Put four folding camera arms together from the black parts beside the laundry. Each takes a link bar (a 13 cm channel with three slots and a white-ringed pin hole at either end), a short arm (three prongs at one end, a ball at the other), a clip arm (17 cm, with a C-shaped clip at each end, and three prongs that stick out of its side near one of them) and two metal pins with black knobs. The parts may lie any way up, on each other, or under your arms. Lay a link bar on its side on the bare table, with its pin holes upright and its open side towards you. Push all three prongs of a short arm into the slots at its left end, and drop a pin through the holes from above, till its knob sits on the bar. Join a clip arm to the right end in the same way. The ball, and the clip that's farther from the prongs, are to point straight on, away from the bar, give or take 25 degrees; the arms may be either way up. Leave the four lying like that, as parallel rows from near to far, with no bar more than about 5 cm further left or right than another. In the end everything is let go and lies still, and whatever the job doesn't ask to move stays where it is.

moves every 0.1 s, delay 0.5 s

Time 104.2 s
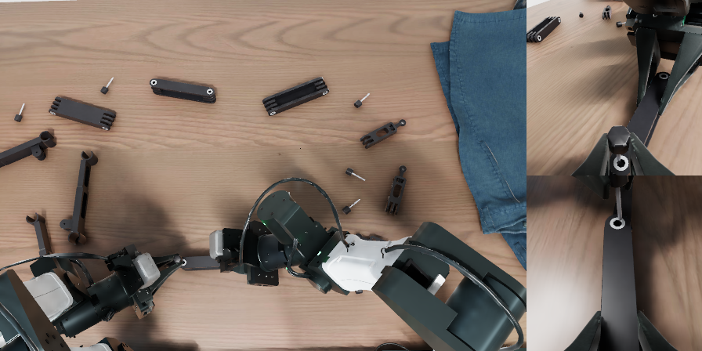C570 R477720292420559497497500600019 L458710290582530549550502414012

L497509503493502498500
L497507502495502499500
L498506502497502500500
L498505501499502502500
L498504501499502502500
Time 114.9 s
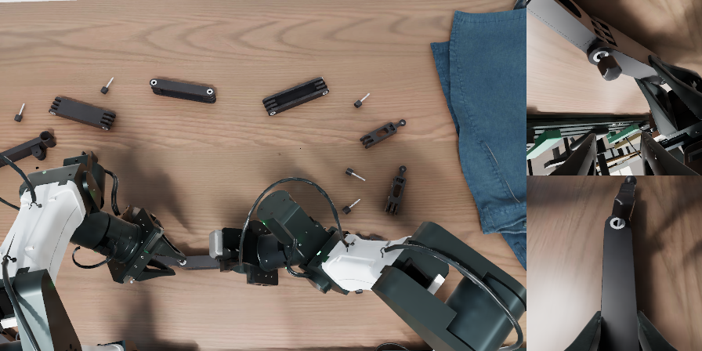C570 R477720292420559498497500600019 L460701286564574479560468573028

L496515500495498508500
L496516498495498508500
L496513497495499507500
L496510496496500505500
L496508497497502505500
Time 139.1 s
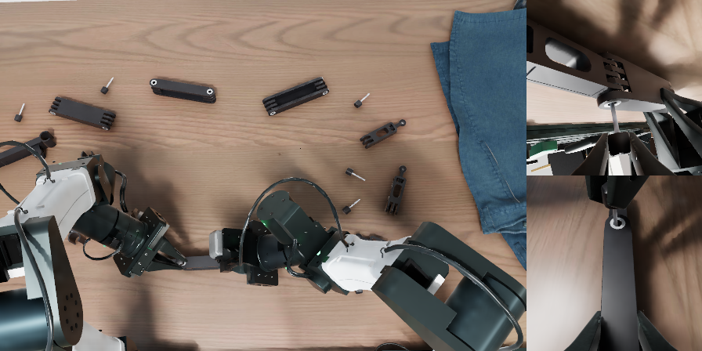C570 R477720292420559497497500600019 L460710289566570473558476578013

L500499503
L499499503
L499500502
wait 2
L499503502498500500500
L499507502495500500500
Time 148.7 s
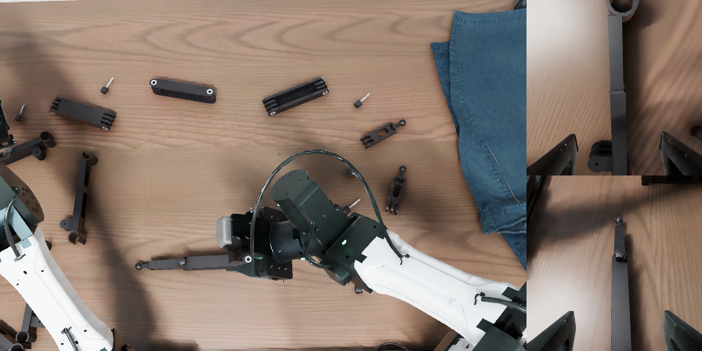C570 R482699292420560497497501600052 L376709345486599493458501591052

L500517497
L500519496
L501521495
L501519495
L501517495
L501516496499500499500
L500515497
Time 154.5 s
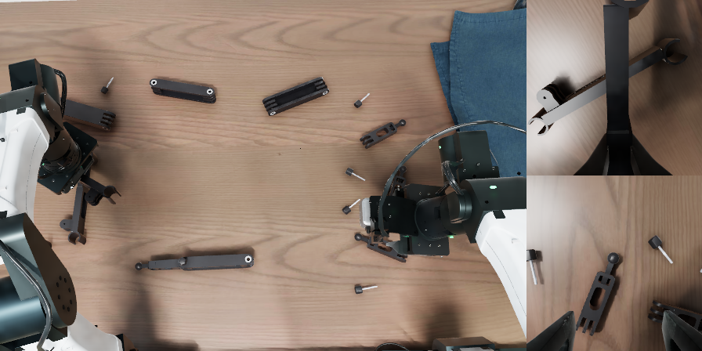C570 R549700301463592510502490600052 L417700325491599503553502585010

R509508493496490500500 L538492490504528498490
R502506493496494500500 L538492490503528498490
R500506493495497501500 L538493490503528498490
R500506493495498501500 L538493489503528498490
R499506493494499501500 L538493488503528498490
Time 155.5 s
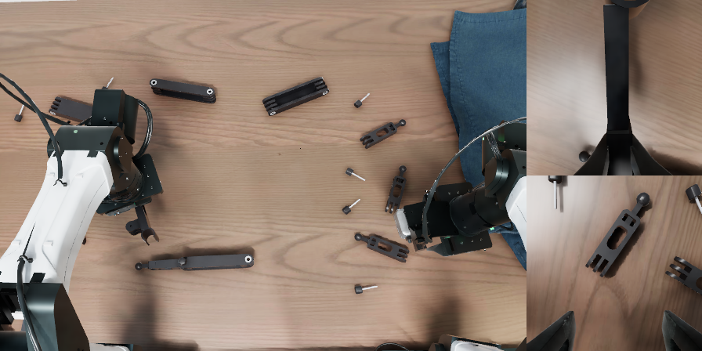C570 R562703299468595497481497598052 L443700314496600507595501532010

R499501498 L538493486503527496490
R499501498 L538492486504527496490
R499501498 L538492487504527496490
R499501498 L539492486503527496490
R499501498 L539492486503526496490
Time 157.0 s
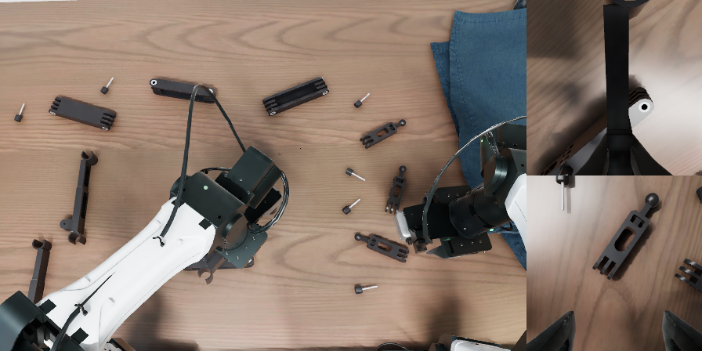C570 R562704298467594494481500598052 L486702295506600505571499430010

L537509486500526496490
L529514484498524498490
L519512487498518499490
L516512493499512497490
L515511499500508494490
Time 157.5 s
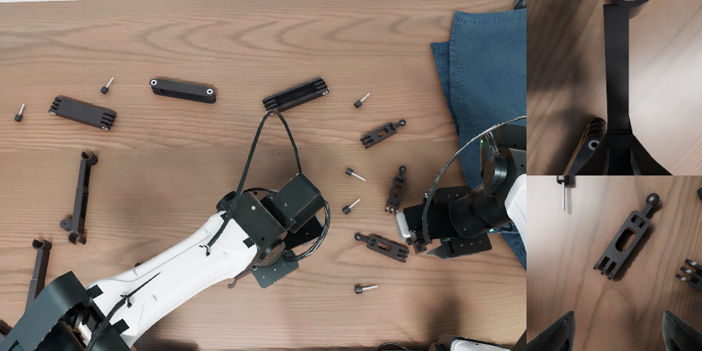C570 R562704298467594494481500598052 L498707290508600503546499411010

L511514498500506495490
L507515496499505497490
L506510496499503498490
L506507496499502497490
L507506497499502497490
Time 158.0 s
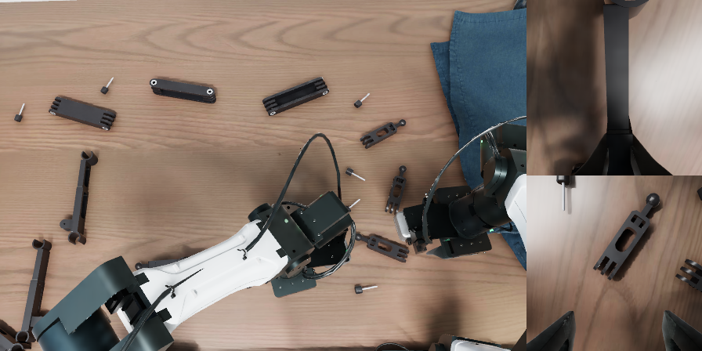C570 R562704298467594494481500598052 L506713287510600501524499403010

L507507497499502497490
L508508497499502497490
L507507497499502497490
L506504496499502497490
L504502495498501498490
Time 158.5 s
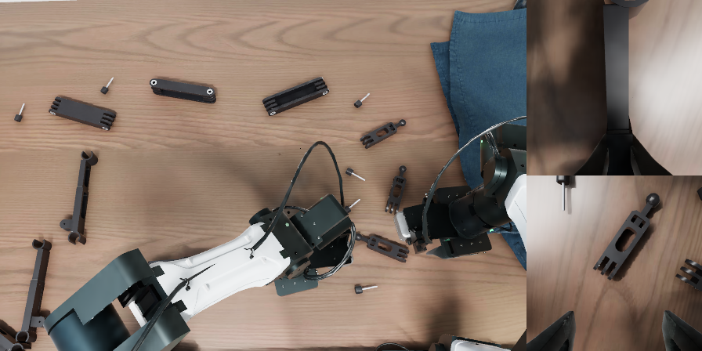C570 R562704298467594494482500598052 L508718288513599503521500402010

L503502494
L503502494
L503502494
L503502494
L502501495
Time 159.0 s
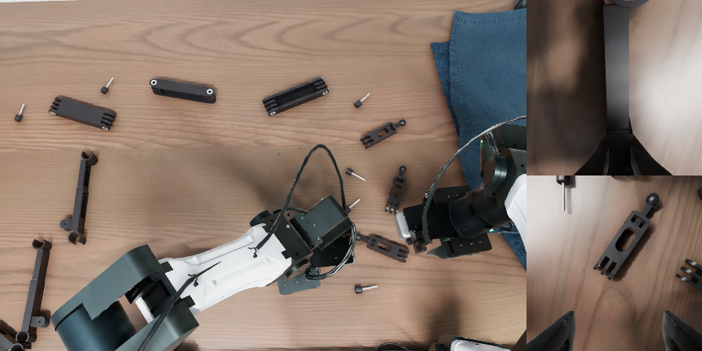C570 R562704298467594494482500598052 L509721289515599504521501402010

L501501496
L501501497
L500501498
hold
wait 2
L499501499500500500534
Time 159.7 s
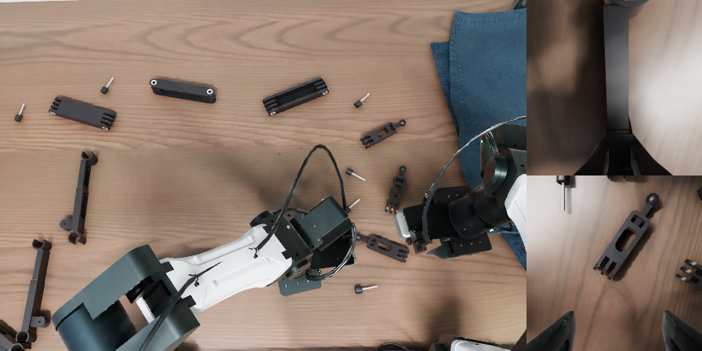C570 R562704298467594494482500598052 L510721288516599502520499402010

L500500499500500500534
L500500500500500500522
L503497503
L502497503
L502497503
L502497503
L502497503
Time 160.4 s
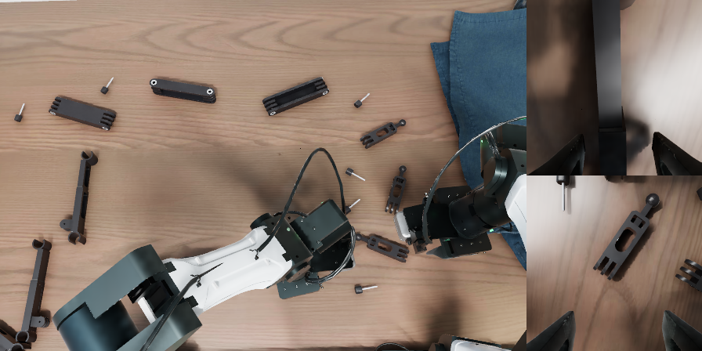C570 R562704298467594494482500598052 L509722287515599501520498402043

L504490504502500498500
L506484505503500497500
L507477506503500497500
L508470507503500496500
L510460510505500494500
L510454511506499492500
L496456513503498494500
L481461514500497496500
L477470514498497497500
R486499496501496499500 L477479509495501496516
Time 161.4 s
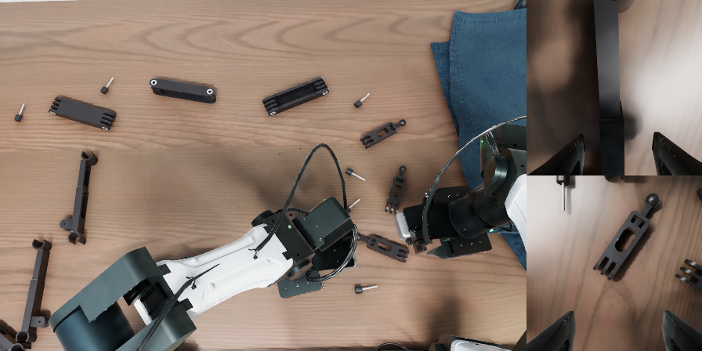C570 R562704298467594494482500598052 L509718287515599501520498402043

R472499492503491499500 L476486503493505494516
R463498490504489498500 L474489500491507493507
R461502490502494498500 L473493496491509490500
R461506492499499498500 L471498491490510489500
R465508492497503498500 L474499490491509488500
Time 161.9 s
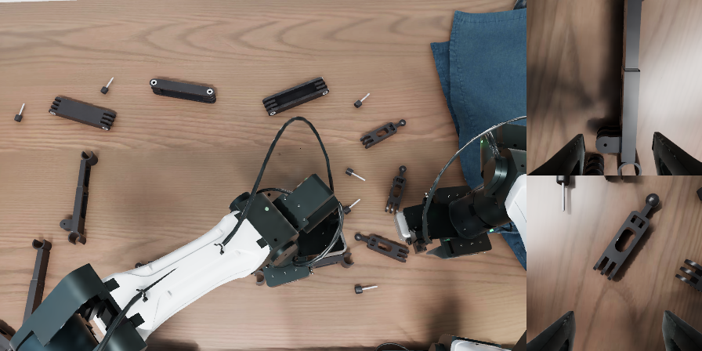C570 R562704298467594494481500598052 L503707290516599499524495403047

R465508492497505498500 L477499491493509485500
R463507492497505497500 L479498491495508483500
R466506493497505497500 L482497491496508484500
R466506494498506498500 L484496492499507482500
R465508495498507498500 L484496494501506481500
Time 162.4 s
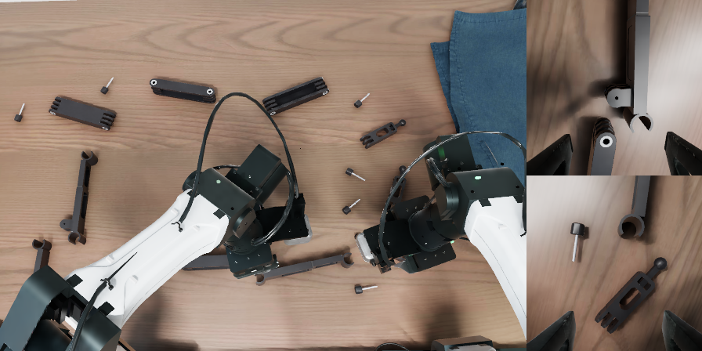C570 R546704293469595492468497595052 L491706291524596486520481404059

R468510494497507497500 L485496494501506482500
R467510497496510498500 L487495495503505482500
R464509501497512499500 L488495496505505482500
R463508503498513499500 L489496495505504483500
R473505505499511499500 L494495496505504486500
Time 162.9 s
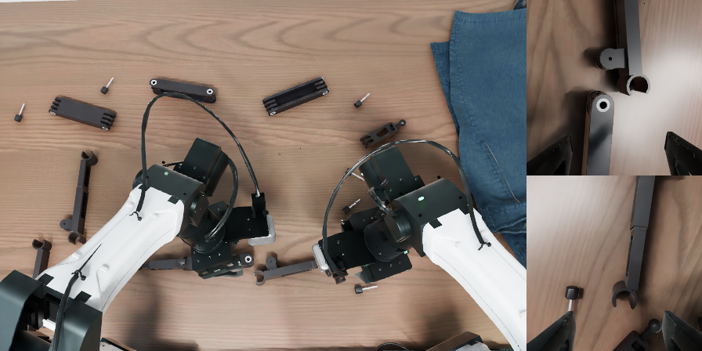C570 R528705289469595492468497595052 L480707290540589478513471405059

R485502507500508498500 L491496495506502484500
R492499510501506499500 L487498495507500482500
R494498510502503499500 L489498495506501485500
R494498510503501499500 L493498497509502485500
R494498511503500499500 L493499497510501486500
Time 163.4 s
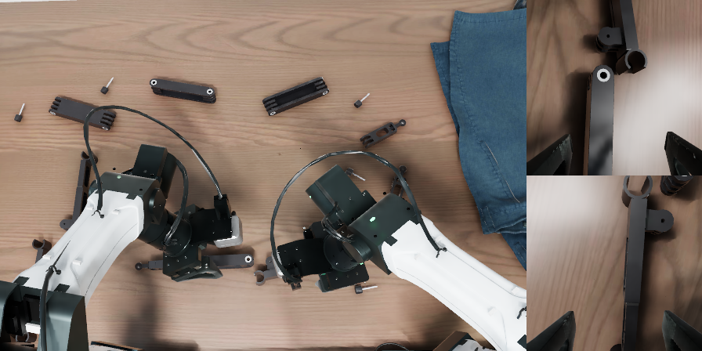C570 R516709287467594491475500597052 L474708290554581479507471404059

R494498511503500499500 L492502496509500486500
R495499508 L495501498508501488500
R497500504 L497500500510502489500
R499500502 L497499501513502489500
L498499500510501491500
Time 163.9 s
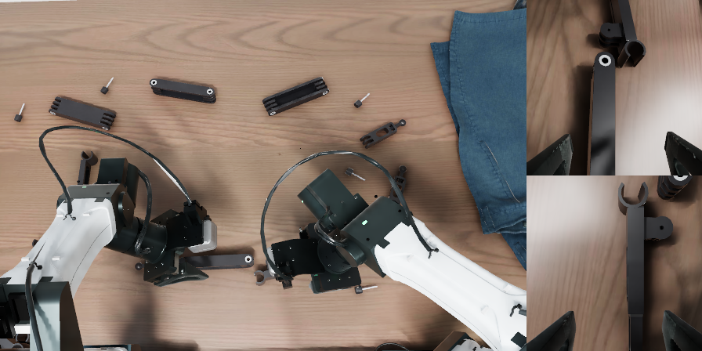C570 R514709286467594491481503598052 L468708290567573486505477403059

L498499500511501490500
L497500501512501489500
L498499500511501491500
L501498499508501493500
L502497499505501495500
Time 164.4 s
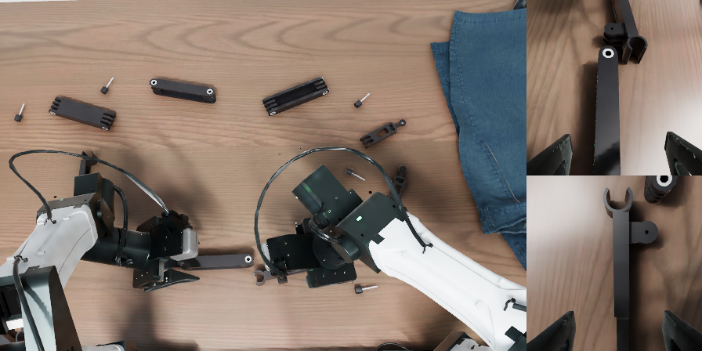C570 R513709289468595493481501598052 L465710290575566494503487401059

L502498499503500496500
L501499499502499497500
L501499498
L501499498
hold
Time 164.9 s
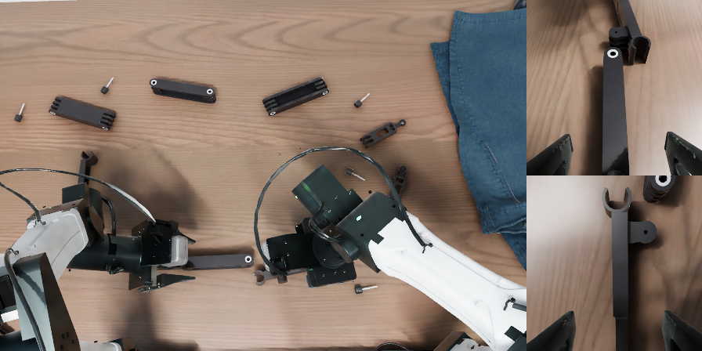C570 R513709289468595493481501598052 L464710290580560500502497400059

hold
hold
hold
R496504500 L503504501499501501500
R493508500500499501500 L505508502498501503500
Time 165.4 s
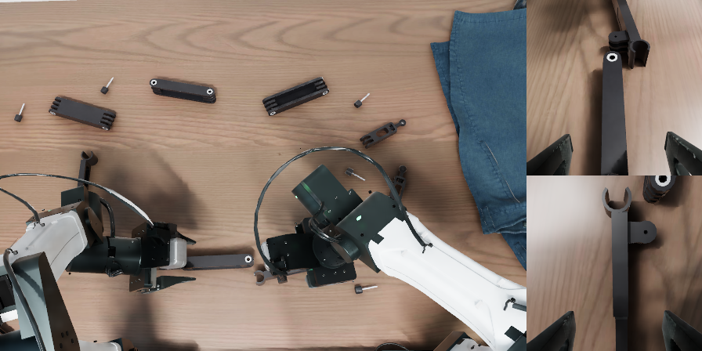C570 R513709289468595493481501598052 L464710290582558501502499400059

R496513496498499500500 L508510497495501502500
R501517491496500498500 L510512490492502501500
R503519489496500497500 L510514490492501500500
R504522488496500497500 L509514494494501501500
R505523488496501497500 L509513495494500501500
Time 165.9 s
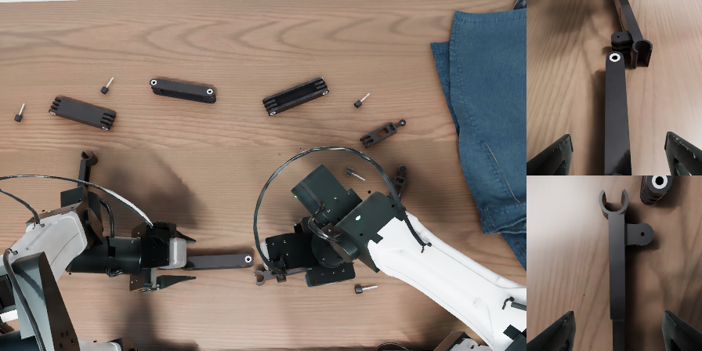C570 R512709289468594494481499598052 L464710291582558503502502400059

R506522489496501497500 L508511496495500500500
R507519489496501497500 L507509495494499500500
R506517490496501497500 L506508497495499500500
R505516491497501498500 L506507500497499500500
R504516492498501498500 L506507501497499500500
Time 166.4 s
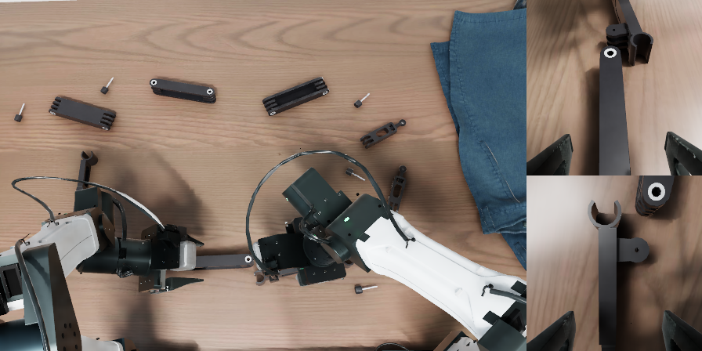C570 R509713290467594495480498598052 L467715290581559500500500400059

R504516491498501498500 L506507501497499500500
R506514490497501498500 L506505499496499500500
R508512490496501497500 L505503497495499500500
R509510490496501497500 L504502496496500500500
R509509491497501497500 L503502497496500500500
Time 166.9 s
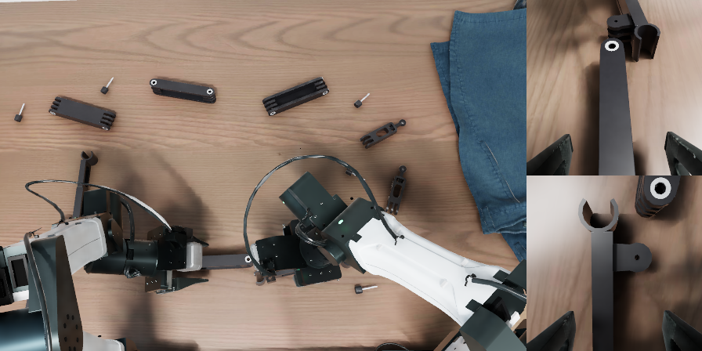C570 R508717291466594495480498598052 L468718291581559501501501400059

R508508491497501497500 L503501497497500500500
R508508491497501497500 L503501498497500500500
R507506493498501498500 L502501498
R505504494498500498493 L501501499499500500493
R502502497499500499493 L501501500499500500493
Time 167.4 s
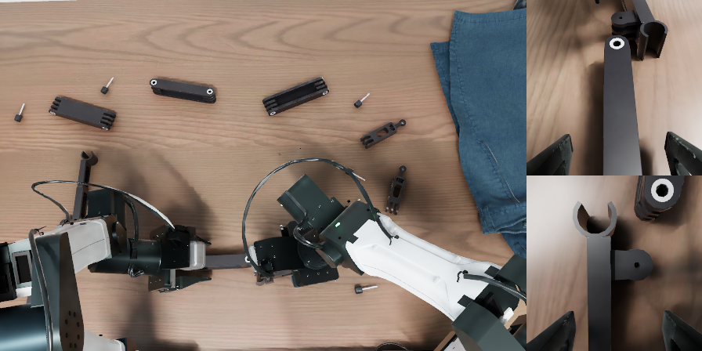C570 R507719291466594496480497598052 L469720291580559501502500400059

R501500499500500500486 L500501500500500500486
R501500499500500500486 L500500500500500500486
R501500499500500500486 L500500500500500500486
R500499500500500500486 L500500500500500500486
R500499500500500500486 L500500500500500500486
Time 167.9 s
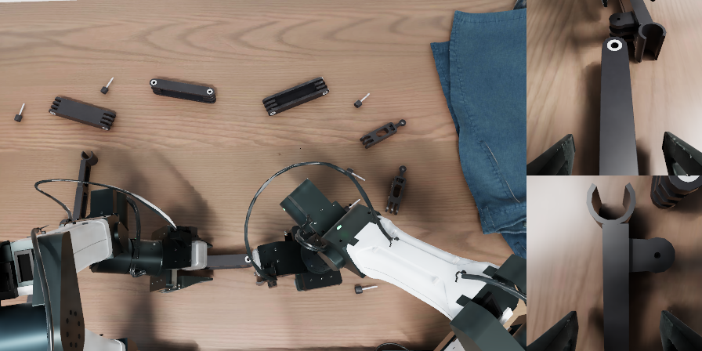C570 R509721289467594494481500598048 L470720291580559500502498400054

R500499500500500500487 L500500500500500500486
R500499500500500500489 L500500500500500500486
R500499500500500500492 L500500500500500500489
R500499500500500500493 L500500500500500500493
R500499500500500500495 L500500500500500500493
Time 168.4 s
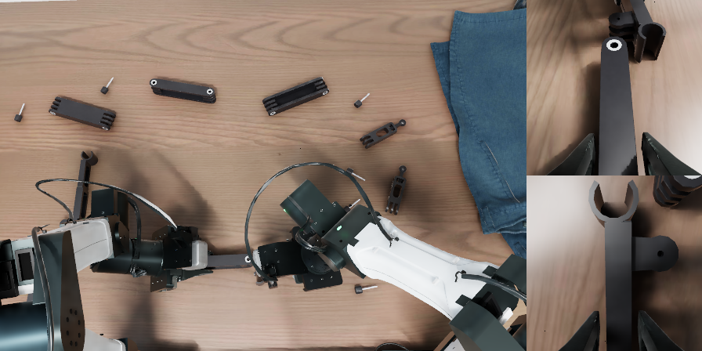C570 R509721289468594493481500598021 L470720291580559500502497400027

R497494500501500501495 L500500500500500500493
R494489500502500501490
R491491501502501501490
R489494504503502501490
R490495506503503501490
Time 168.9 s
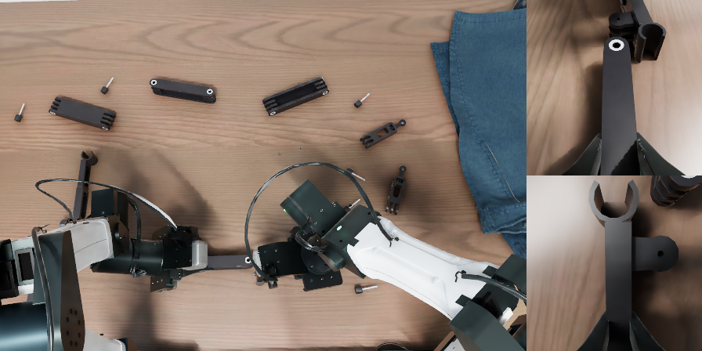C570 R509721288468594493481500598011 L470720291581559500502497400019

R492495507503502501490
R493495508503502501490
R493495509503501501490
R494495509503501501490
R494495509503500501490
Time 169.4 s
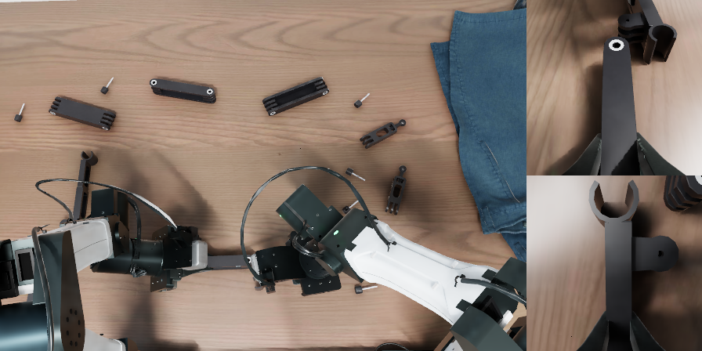C570 R509721286469595492481502598011 L470720291581559500502497400019

R494496507
R495497505
R497499502
hold
hold
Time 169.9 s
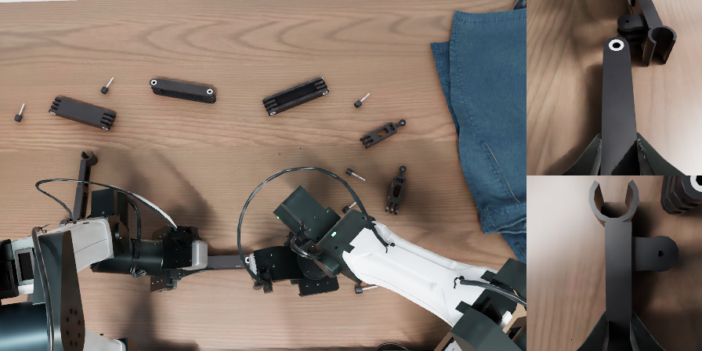C570 R508721287469595493483501599011 L470720291581559500502497400019

hold
hold
hold
R496499501
R493499502499499501490
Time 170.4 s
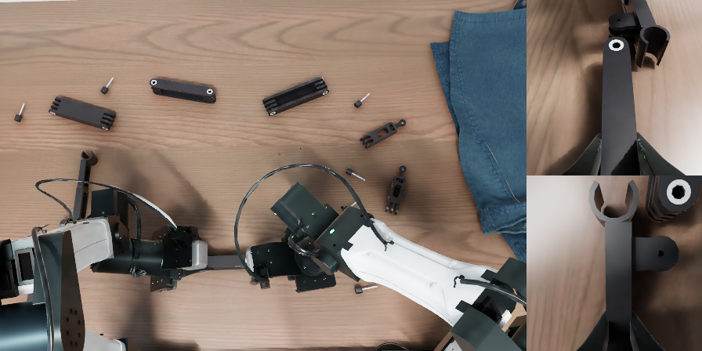C570 R507720288469595495483500599011 L470720291581559500502497400019

R493499502
R494500500
R494499498498499502490
R495499498
R496499498
R497500497
R498501497498501501490
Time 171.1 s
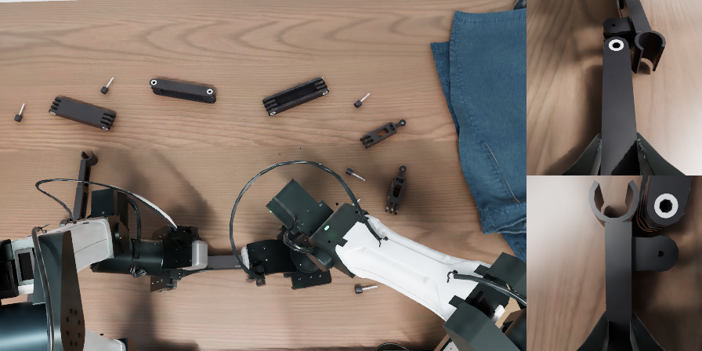C570 R505719289469595495482500598011 L470720291581559500502497400019

R498502497
R498503497
R498503497
R498503497
R498503497
R498503498
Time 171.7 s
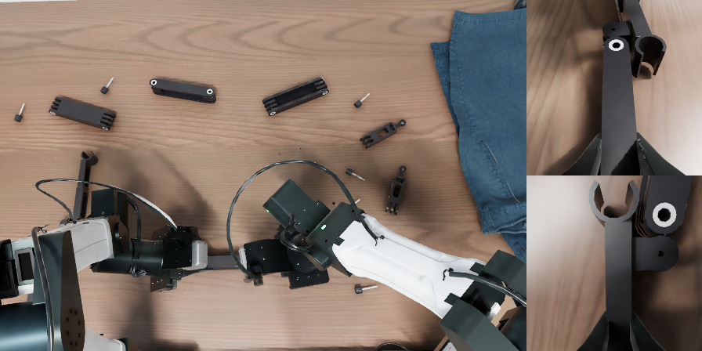C570 R504720289469595494482500598011 L470720291581559500502497400019

R498502497
R499502496
R500501496
R500501496
R500501496
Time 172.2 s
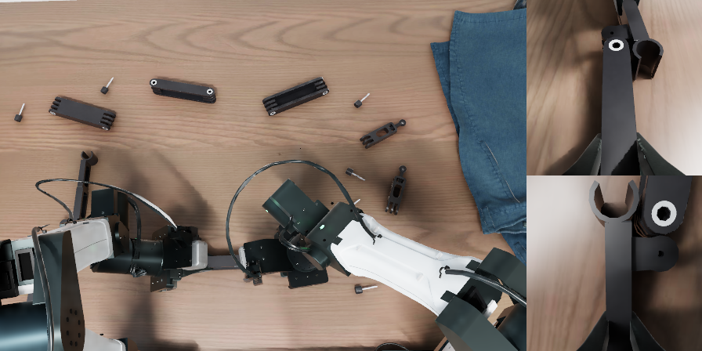C570 R504721290469595495483500598011 L470720291581559500502497400019

R500501497
R501501497
R501501498
R501501498
R501502498
R501501498
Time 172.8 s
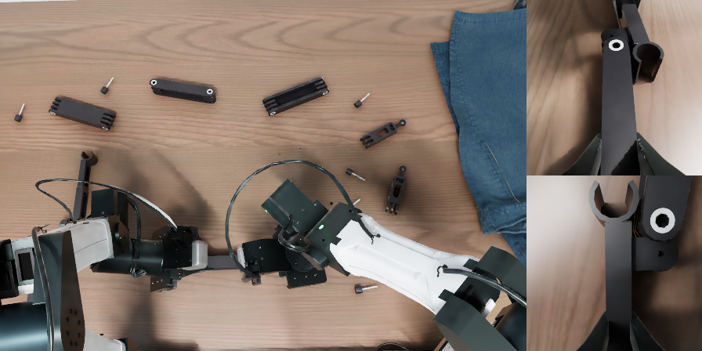C570 R503721290468594494483500598011 L470720291581559500502497400019

R501502498
R502502499
R502501499
R502501499
R502501500
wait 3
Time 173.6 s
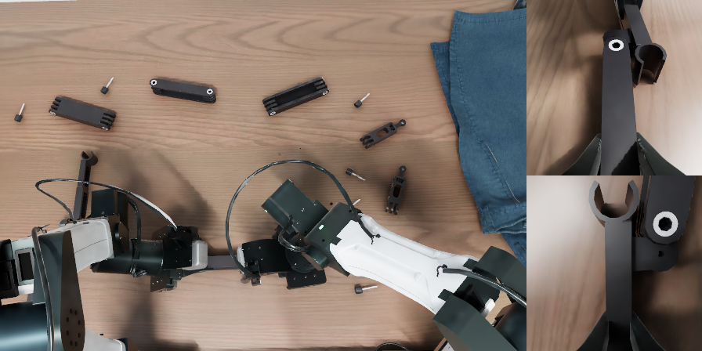C570 R503721289467594493483501598011 L470720291581559500502497400019

R499497500502499501490
R497494500503498502490
R494494501503498502490
R491495501502497501490
R489495502502497501490
R488495504502497501490
R489495506502498501490
R491495506
R492495506
R492495506
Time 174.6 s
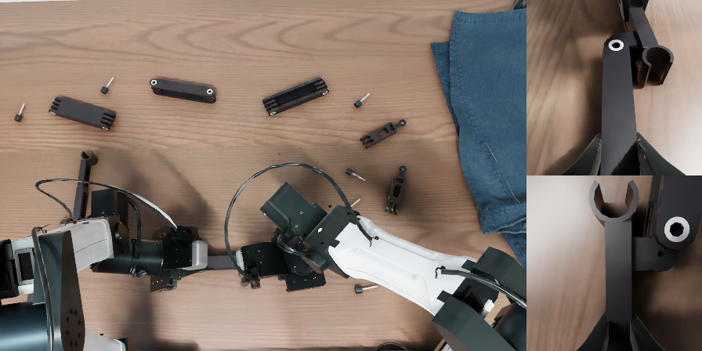C570 R502721288467594492481501598011 L470720291581559500502497400019

R493495506
R493495506
R495495505
R497496503
R498496502
R498497502
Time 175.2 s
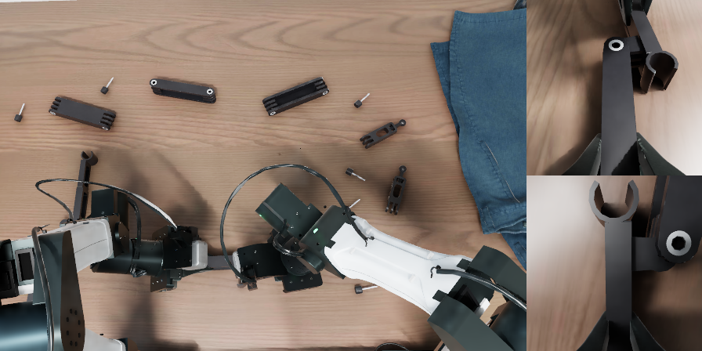C570 R501721288467594492480501598011 L470720291581559500502497400019

R498497502
R498497502
R498497502
R498498501
R498498501
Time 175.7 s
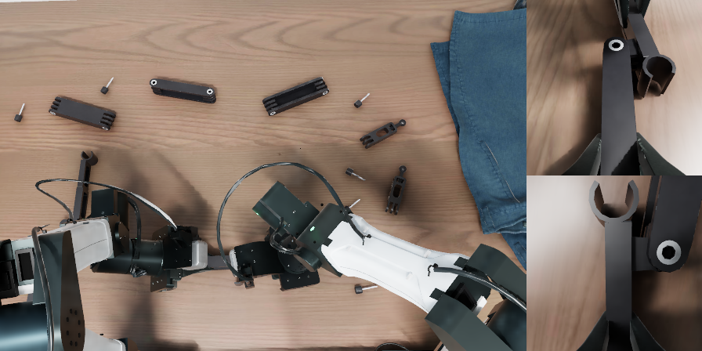C570 R500721289467594493479500598011 L470720291581559500502497400019

R498498501
R499498501
R499498501
R499498501
R499498501
R499498501
R499498501
R499499501
R499498501
R499499500501500501534
R499499500501500501534
R500500499500500501522
R504503496
R504503496
R504503496
R502496499500500500500
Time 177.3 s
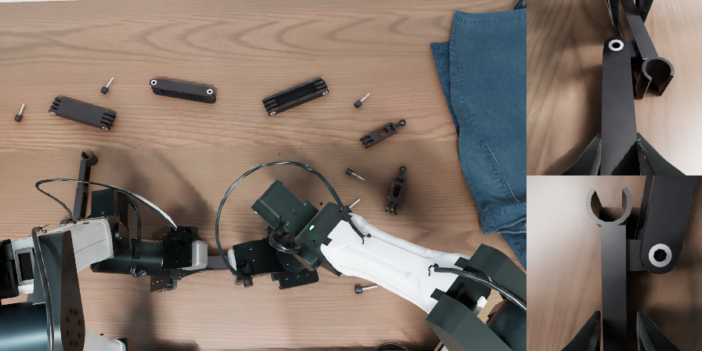C570 R498719290466594494479498598043 L470720291581559500502497400019

R501489501501501501500
R499481502
R498476504502501501500
R496471505
R497468503501501500500
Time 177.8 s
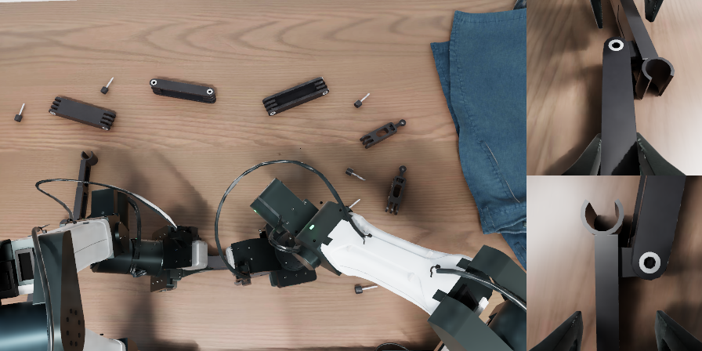C570 R498719290465593495479498598043 L470720291581559500502497400019

R502479503498508496500
R506490503495515492500
R510498504495521489500
R510500508496524489500
R509501511498526488500
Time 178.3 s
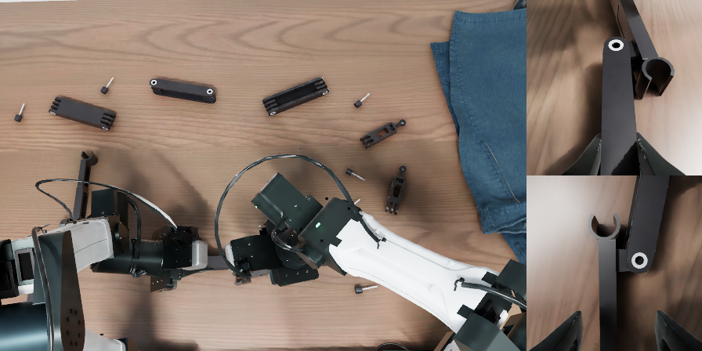C570 R498711290464593495479497598043 L470720291581559500502497400019

R510502512498527488500
R510503512498528488493
R512505511498528487493
R513507510498528486492
R513508510499528486495
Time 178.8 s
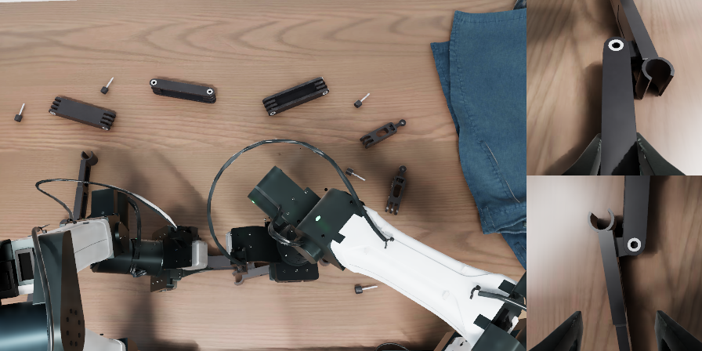C570 R501705290470595495496504600043 L470720291581559500502497400019

R512509511500528487500
R512509512501528487500
R513509512502528487500
R513509512503528488500
R513509512504528488500
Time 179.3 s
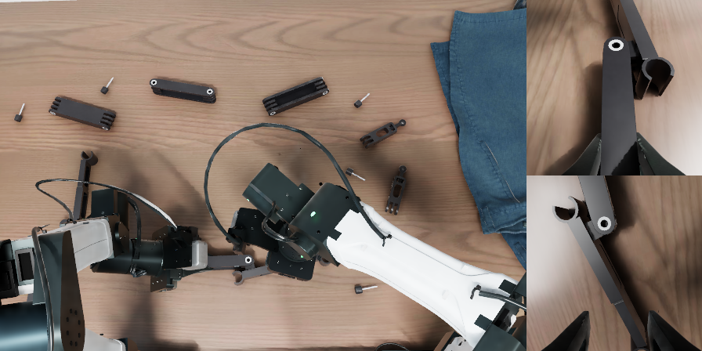C570 R504704292480598500527506596034 L470720291581559500502497400019

R513509512504528488500
R513509512505529488500
R514508512506529488500
R514508512507528488500
R514507513507528489500
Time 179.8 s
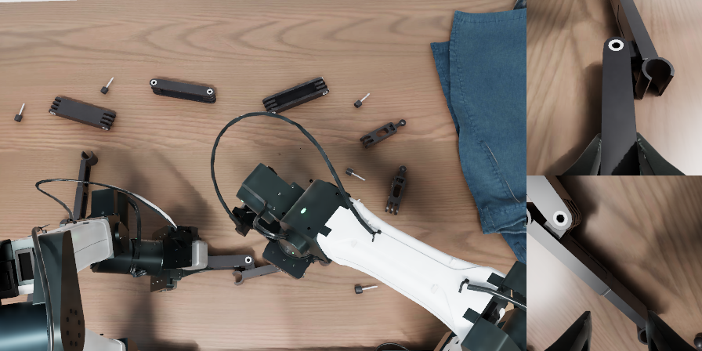C570 R507705293491600504556502583033 L470720291581559500502497400019

R514507513508528489500
R514507513509528489500
R514507513510527489500
R515507513511527489500
R515506514511527490500
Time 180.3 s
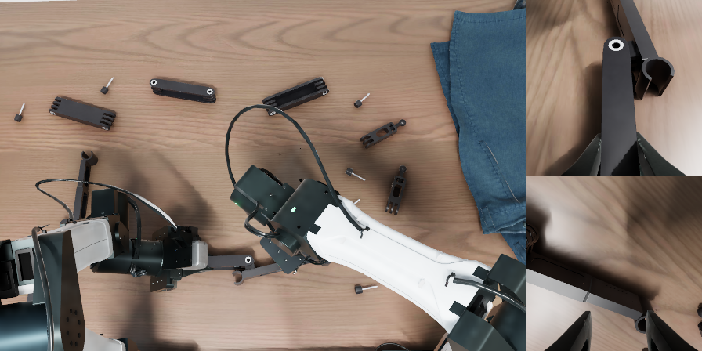C570 R510706295502600509579492561033 L470720291581559500502497400019

R515506514512527490500
R515505514513527490500
R515505513514526490500
R515505513515526491500
R515505514516525491500
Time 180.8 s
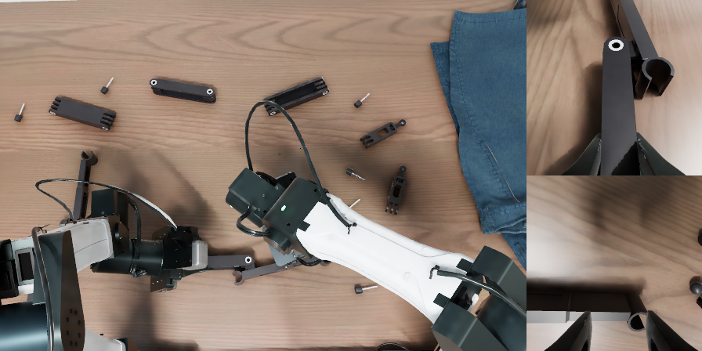C570 R513707297514598514593482532033 L470720291581559500502497400019

R516505514516525491500
R517505513517525491500
R517504513518524491500
R517504513518524491500
R518507513518523491500
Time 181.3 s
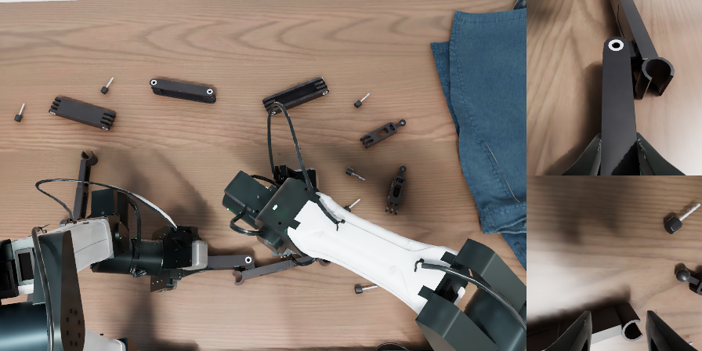C570 R517708300525595520597475500033 L470720291581559500502497400019

R517508513519523492500
R517509513521522493500
R518510513521521493500
R520511511521520492500
R521512509519519492500
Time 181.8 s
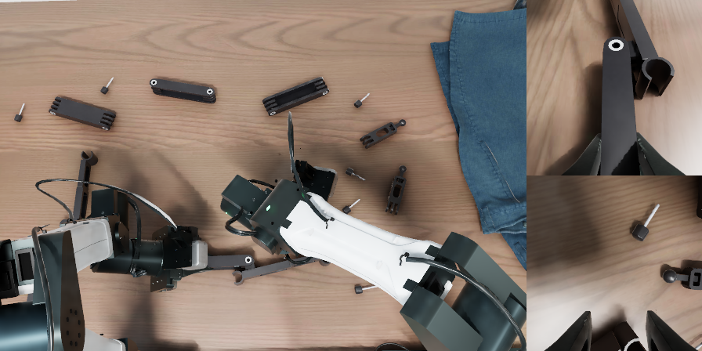C570 R520710302535590526591474468033 L470720291581559500502497400019

R519511508516515492500
R517509509516514493500
R516507509517513494500
R515506507514510494500
R516506508514510494500
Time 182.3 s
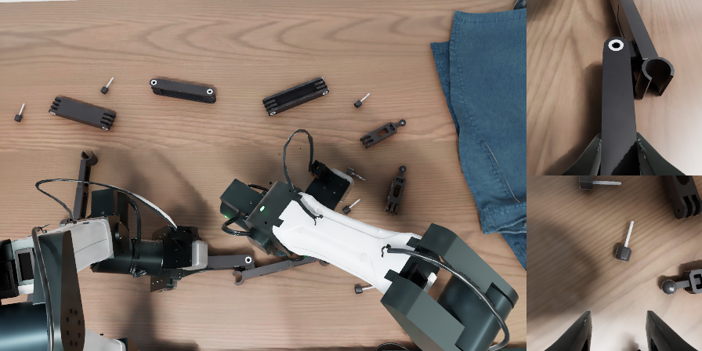C570 R523712305544583533578482440033 L470720291581559500502497400019

R516507509515511494500
R516507507512509493500
R515506505509506492500
R513505504506503492500
R513506503504502492500
